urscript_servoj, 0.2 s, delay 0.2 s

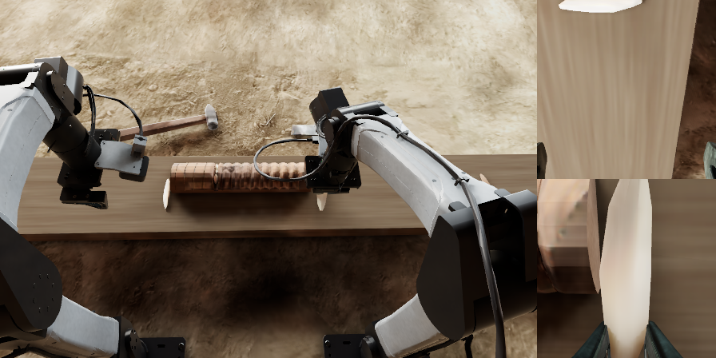R joints 15 97 73 -61 0 15, 311 -144 411, 8 2 -100, 1 -100 -2, 23. L joints 11 96 85 -78 2 100, 298 282 468, 1 -2 -100, -100 -1 -1, 96. Camera 2 1 1015, 48 -4 -88, -2 -100 4
servoj([0.2699, 1.7012, 1.2817, -1.0699, 0.0006, 0.2596]) # right
rq_move(195) # right
servoj([0.1868, 1.6813, 1.4850, -1.3691, 0.0296, 1.7529]) # left
rq_move(5) # left

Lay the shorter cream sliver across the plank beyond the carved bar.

servoj([0.2805, 1.7952, 1.2811, -1.0710, -0.0049, 0.2777]) # right
rq_move(255) # right
rq_move(6) # left
